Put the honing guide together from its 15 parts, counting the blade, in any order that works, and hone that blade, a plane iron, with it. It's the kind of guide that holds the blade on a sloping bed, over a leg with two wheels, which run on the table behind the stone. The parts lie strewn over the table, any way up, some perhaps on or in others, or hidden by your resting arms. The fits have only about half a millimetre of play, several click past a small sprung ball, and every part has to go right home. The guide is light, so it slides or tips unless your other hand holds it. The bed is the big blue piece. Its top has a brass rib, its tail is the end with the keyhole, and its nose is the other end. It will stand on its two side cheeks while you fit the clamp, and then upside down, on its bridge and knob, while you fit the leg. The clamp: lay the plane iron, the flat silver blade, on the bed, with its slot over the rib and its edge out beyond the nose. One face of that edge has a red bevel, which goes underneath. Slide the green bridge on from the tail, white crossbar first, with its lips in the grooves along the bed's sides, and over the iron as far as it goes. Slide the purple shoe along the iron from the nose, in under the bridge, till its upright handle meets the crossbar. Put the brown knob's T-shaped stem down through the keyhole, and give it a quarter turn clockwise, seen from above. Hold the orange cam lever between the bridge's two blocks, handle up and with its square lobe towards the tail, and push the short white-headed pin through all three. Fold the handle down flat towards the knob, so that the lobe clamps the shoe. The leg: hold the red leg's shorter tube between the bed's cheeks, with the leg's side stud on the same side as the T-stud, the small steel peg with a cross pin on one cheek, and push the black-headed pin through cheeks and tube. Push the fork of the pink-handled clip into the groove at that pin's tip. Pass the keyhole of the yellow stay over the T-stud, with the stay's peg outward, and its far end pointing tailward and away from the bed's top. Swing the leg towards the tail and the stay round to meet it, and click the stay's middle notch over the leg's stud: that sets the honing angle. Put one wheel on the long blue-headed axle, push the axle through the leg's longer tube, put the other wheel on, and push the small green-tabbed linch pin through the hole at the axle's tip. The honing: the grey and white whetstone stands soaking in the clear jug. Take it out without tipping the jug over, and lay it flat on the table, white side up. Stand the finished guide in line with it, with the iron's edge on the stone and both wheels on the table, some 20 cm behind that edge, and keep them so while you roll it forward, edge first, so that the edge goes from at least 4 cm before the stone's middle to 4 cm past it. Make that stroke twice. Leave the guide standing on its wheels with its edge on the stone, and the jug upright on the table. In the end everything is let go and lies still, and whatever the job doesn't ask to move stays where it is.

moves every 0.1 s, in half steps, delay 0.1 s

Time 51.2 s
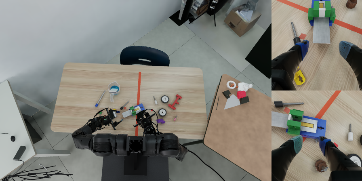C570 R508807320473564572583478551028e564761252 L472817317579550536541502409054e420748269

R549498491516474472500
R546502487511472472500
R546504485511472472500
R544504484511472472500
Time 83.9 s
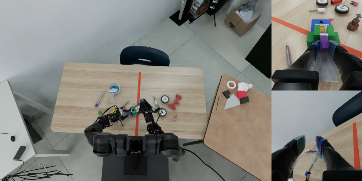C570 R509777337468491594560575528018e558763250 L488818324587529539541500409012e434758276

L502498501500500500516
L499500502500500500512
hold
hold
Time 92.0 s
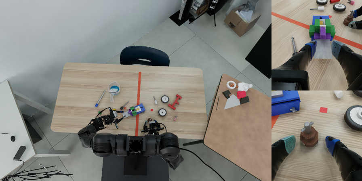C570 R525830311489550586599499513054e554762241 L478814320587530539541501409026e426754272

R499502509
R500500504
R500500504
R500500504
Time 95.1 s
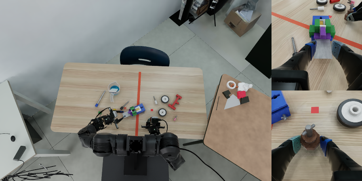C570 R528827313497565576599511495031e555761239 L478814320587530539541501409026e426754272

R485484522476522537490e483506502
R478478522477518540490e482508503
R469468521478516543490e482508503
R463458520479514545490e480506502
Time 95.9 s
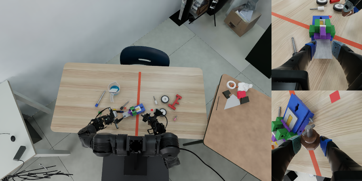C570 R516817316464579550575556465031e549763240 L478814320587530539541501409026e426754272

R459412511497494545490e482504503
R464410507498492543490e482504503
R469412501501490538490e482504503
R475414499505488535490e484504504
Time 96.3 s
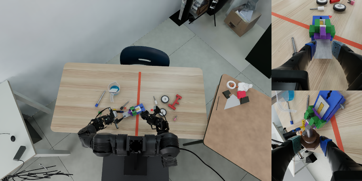C570 R507801315439567542557574465031e545764240 L478814320587530539541501409026e426754272

R480422495505488531490e486504504
R487434495508490523490e488502505
R489444496508490518490e489502503
R491458495505492515490e491502504
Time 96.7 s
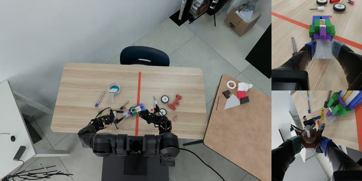C570 R503787313424553537544585471031e543764241 L478814320587530539541501409026e426754272

R496472500504496509490e494502503
R500484504e496502502
R500490504
R500494504
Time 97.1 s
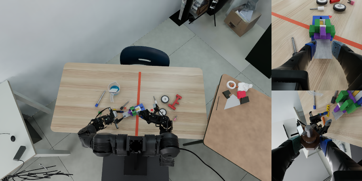C570 R503783312420549535541587473031e542765241 L478814320587530539541501409026e426754272

R498494503
R501494503
R501494503
R501496503
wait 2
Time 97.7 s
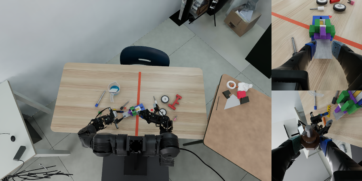C570 R503783313420548536541587473031e542765241 L478814320587530539541501409026e426754272

L512484491499496486528
L523468483500490472528
L530462476498488467515
L531462474498488467500
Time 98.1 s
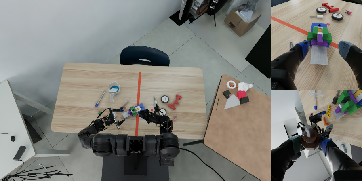C570 R503782313420548536540588473031e542765241 L480810318588519543545495411053e426755270

L531462474498488467500
L533462475498490467500
L533460475499490465500
L534460478499488465500
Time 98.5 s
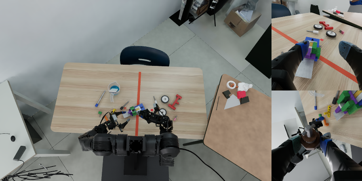C570 R503782313420548536540588473031e542765241 L485802314587499550549484414054e427756265

L535460476499488465500
L533460475499488465500
L532460477499488465500
L532458477499488465500
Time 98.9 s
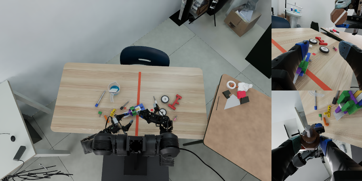C570 R503782313420548536540588473031e542765241 L491793310580479556551473418054e430759261

L534458478499486465500
L533458480498486464500
L521476487499492478500
L510492494501498491500
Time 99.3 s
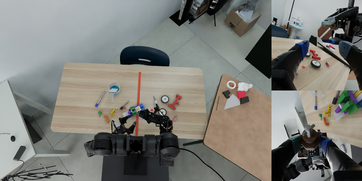C570 R503782313420548536540588473031e542765241 L496786306569463563550461422054e434761257

hold
hold
hold
hold
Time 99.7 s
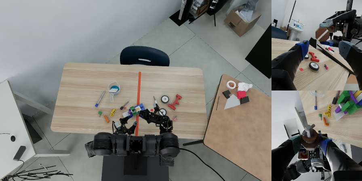C570 R503782313420548536540588473031e542765241 L497785306567461563549460423054e435762257

hold
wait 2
L505498503
L509494508
L510492510
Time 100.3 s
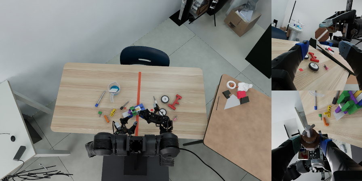C570 R503782313420548536540588473031e542765241 L497785306567461563549460423054e436762257

L511492513
L510492515
L510492515498498499500
L510492515
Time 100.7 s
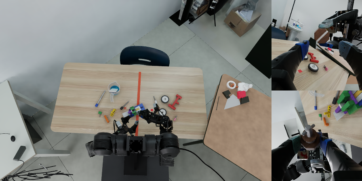C570 R503782313420548536540588473031e542765241 L499784308567461563549459423054e436762257

L511492513
L510492515
L510490515
L510490515e510504494
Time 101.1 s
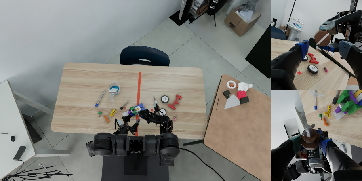C570 R503782313420548536540588473031e542765241 L501783310567462563549459423054e437763258

L510492515e510504494
L510494510
L513496505
L512492507
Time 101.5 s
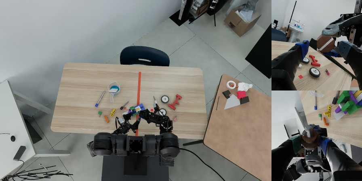C570 R503782313420548536540588473031e542765241 L503782313566461564550460423054e438763258

L509492508
L505496507
L501498505
L500498504
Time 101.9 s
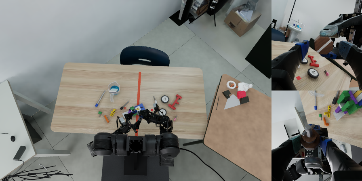C570 R503782313420548536540588473031e542765241 L504781313567461563549459423054e439764258

L500498504
hold
L498498503
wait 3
L500500500498500499460
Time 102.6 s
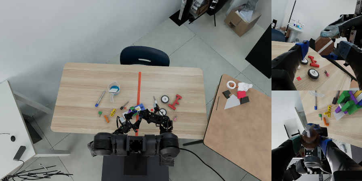C570 R503782313420548536540588473031e542765241 L504781313566461564549459423054e439764258

L500500500498500499460
L500500500500500500461
L500500500500500500469
L500500500500500500469
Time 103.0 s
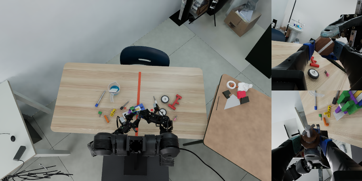C570 R503782313420548536540588473031e542765241 L504781313566461564549459423032e439764258

L500500500500500500469
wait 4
R501502503501502498490
R504502505502504497490
R502502504501502498514
R502500504501502498514e514498499
R502502504501502498511e514498499
R501504498
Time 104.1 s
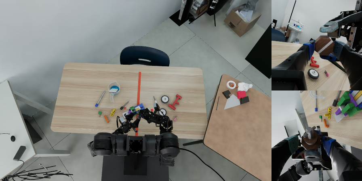C570 R503782314421548538540588474043e543765241 L504781314566461564549459423032e439764258

hold
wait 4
R513492489499498502500
R524484482
R529486482498498499500
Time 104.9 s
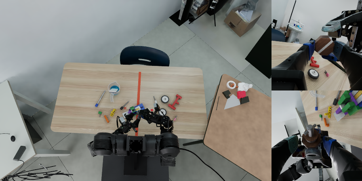C570 R504781313420547537540588474044e544764241 L504781314566461564549459423032e439764258

R518492489
R516494493
R516492493
R518492492
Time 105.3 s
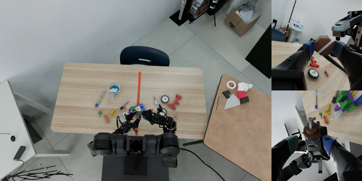C570 R508779311420548536541588474044e546763239 L504781314566461564549459423032e439764258

R516492493
R513494494
R513494494
R515494495
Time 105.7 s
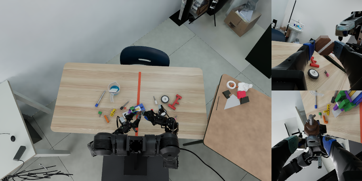C570 R510778309420548536541588474044e548763238 L504781314566461564549459423032e439764258

R509496496
R504498498
hold
hold
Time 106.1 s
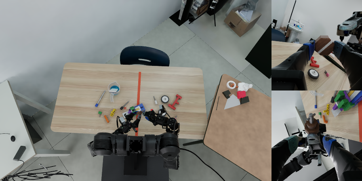C570 R511777309420548536541588474044e549762238 L504781314566461564549459423032e439763258

hold
R511502502503500495500 L503506506489498512490
R521504503507500488500 L505514515480498523490
R527504506511500485500 L501512514476498525490
R527506506512500484500 L499516513474498529490
R526506503510500483500 L499514513475498527490
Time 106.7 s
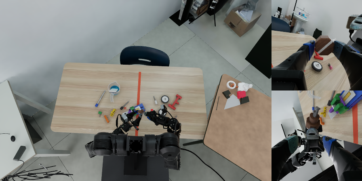C570 R515777309423551538546586478044e550762237 L507784317570481569557457430032e436762257

R526506503512500484500 L501514514477498528490
R527504506512500484500 L501514514477498528490
R527506506510500483500 L503512515475500527490
R527504506512498484500 L502512517475500527490
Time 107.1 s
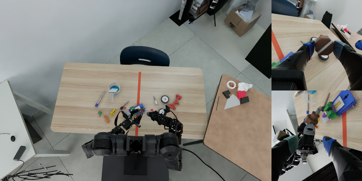C570 R520778310429557542555582484044e552761236 L507788320570510571567458439032e432760256

R528504504512498484500 L502508520478498526490
R529504505512500484500 L503506523480498527490
R527504506512500484500 L507504525481498526490
R527504506510500483500e518488492 L508502526481498526490
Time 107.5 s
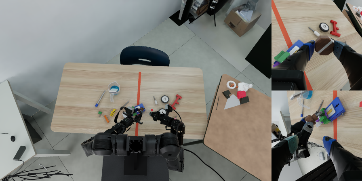C570 R525779311435560546564576490044e554760235 L507793322564539567577463448032e432759260

R528504504509500484500e518488492 L511500525480498523490
R528504504512500484500 L514500524480500523490
R528504504512500484500 L516500525479500525490
R526504503511500485500 L516498528482500524490
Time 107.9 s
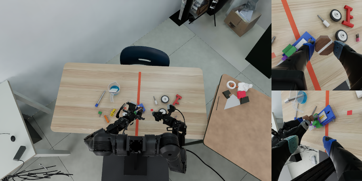C570 R530780312442563551572570496044e556758234 L507797326552563558585470457032e435761267

R528504504510500483500 L515496530483500525490e548512549
R527504506510500483500 L514500529481498526490e555510545
R525502505512498484500 L516500528480496523490
R526502503511498485500 L516500528479498525490
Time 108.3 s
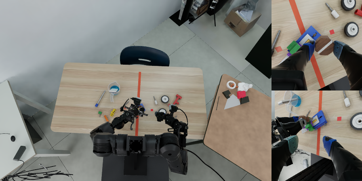C570 R535780313448566555579562500044e557757232 L508799329537581546590481461032e443763277

R528504504511500485500 L515500530481500526490
R528504507512500484500 L514500531482500527490e566490550
R528504504509500484500 L515500530482498527490e569486544
R520504502507500488500 L520510518487498515490
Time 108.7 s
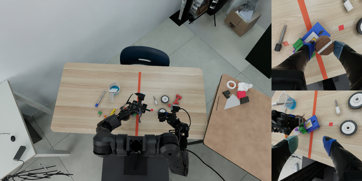C570 R540781314455566560585553506044e558756231 L508803333517593532594494465032e453761287

R513504501505500491500 L517514514494502506490
R509504501 L509520505
R508502502502500497500 L505520503498500503490
R508502502 L504516500
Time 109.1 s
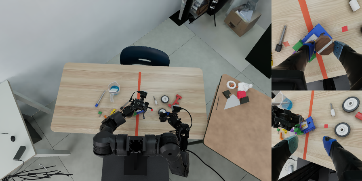C570 R543781315458566562587549507044e558755230 L509806335512596527594498466032e459760290

R506502501503500495500 L505514499
R506502501 L506514501497502501490
R504500500502500497500 L504516500
R506500501 L504512500499500502490
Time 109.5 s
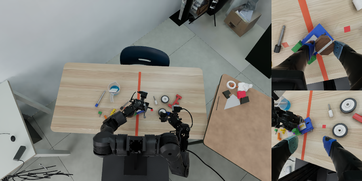C570 R544781315460567563588546507044e558755230 L509809335510596525594499466032e461760290

R504500500 L504506500
L504502500
L504500500
L504498500
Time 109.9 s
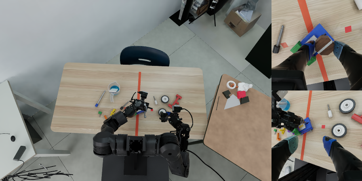C570 R544781315460567563589546507044e558755230 L510810335509596525594499466032e461760290

L504498500
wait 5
L500506500
L501512498498502499490
L499514497
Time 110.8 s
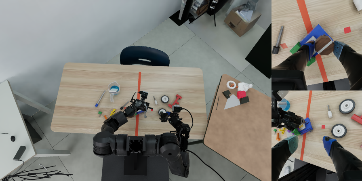C570 R544781315460567563589546508044e558755230 L510811336510596525594500466032e462760290

L500514496
L500510496
L500506496
hold
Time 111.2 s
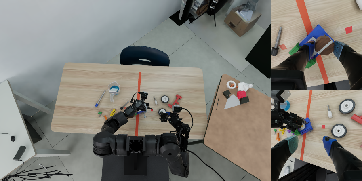C570 R544781315460567563589546508044e558755230 L510813335510596525594500465032e462760290

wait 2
L501504498
L502508501
L500512500
L500514500
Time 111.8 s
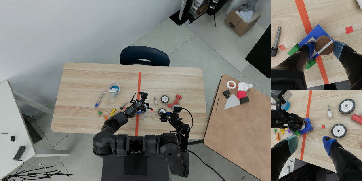C570 R544781315460567563589546508044e558755230 L510814335510596525594500465032e463760290

L500510500
L501510498
L501512498
L501508498
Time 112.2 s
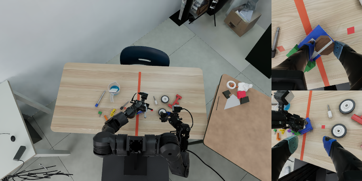C570 R544781315460567563589546508044e558755230 L510816335510596525594500465032e463760289

L501510498
L500512500
L500510500
L500510500
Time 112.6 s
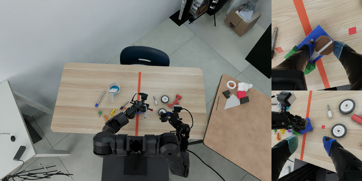C570 R544781315460567563589546508044e558755230 L510818335510596525594500465032e464761289

L500512500
L501508498
L500500500
L500500500
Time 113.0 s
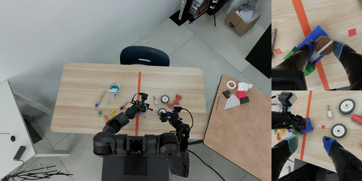C570 R544781315460567563589546508044e558755230 L511819336510596525594499465032e465761289

hold
hold
hold
hold
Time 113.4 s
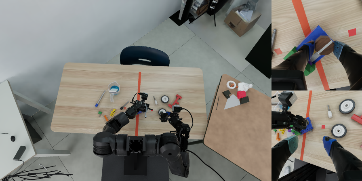C570 R544781315460567563589546508044e558755230 L511819336510596525594499465032e465760289

L498498503502514501490
L497496505503528499490
L495496504502534501490
L490498506502532504490
L489498507503532502490
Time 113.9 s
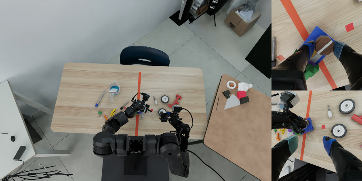C570 R544781315460567563589546508044e558755230 L512819335516596522585498447032e463760290

L491498508502532501490
L489498507503532502490
L491498508503532502490
L490498510503530502490e484482523
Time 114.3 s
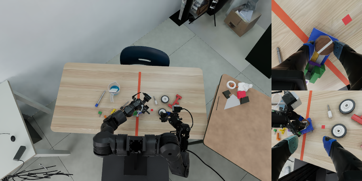C570 R544781315460567563589546508044e558755230 L512819334521596518569498428032e461758292

L490496513503530502490e486480524
L490496513503532502490
L490496513503532502490
L490498513503532502490
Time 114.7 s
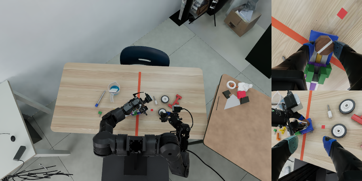C570 R544781315460567563589546508044e558755230 L513819334525596512549498413032e459756296

L490498513503530502490
L490496513505516503490
L491496511505504503490
L492498509
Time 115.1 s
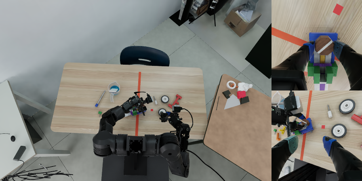C570 R544781315460567563589546508044e558755230 L512819334527596508534498406032e459754298

L491500508
L493498508
L493498508
L494500506
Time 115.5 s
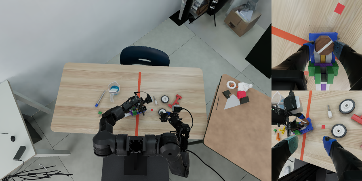C570 R544781315460567563589546508044e558755230 L512819335526596508534499406032e459754298

L496500502
hold
hold
L500500500500500500514
L500500500500500500508
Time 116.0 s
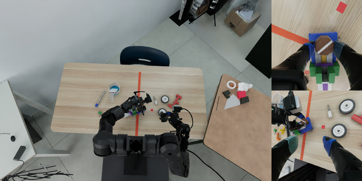C570 R544781315460567563589546508044e558755230 L511819335526596509534500406032e458754298

L502500501500500500505
hold
L503500499498484499500
L503500499498470499500
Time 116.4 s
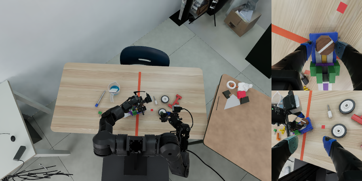C570 R544781315460567563589546508044e558755230 L511819336525596510536501407039e458754298

L503502495498464499500
L503504490497464498500
L504504489497466498500
L506502490497466498500
